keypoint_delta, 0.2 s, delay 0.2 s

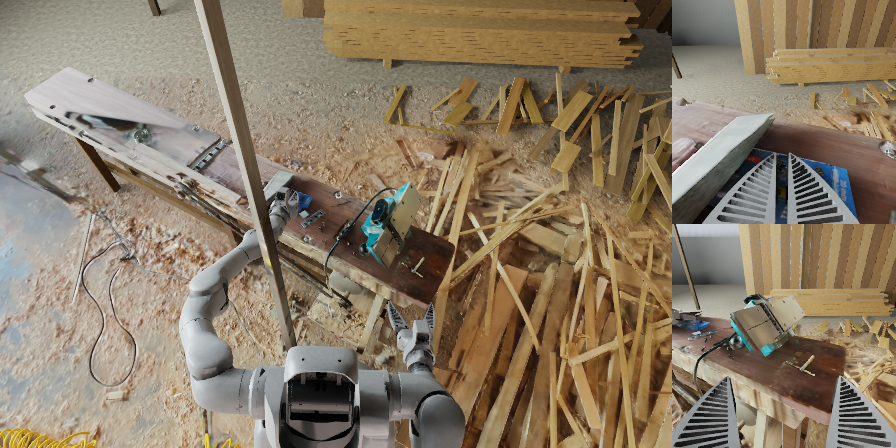R 253 1194 487, 4 39 92, 100 0 -4, 119. L -156 1304 1012, 14 47 87, 99 0 -17, 10. Camera 1346, 1 83 55, 100 -2 0

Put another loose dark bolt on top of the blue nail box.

L501501500511498498490498502
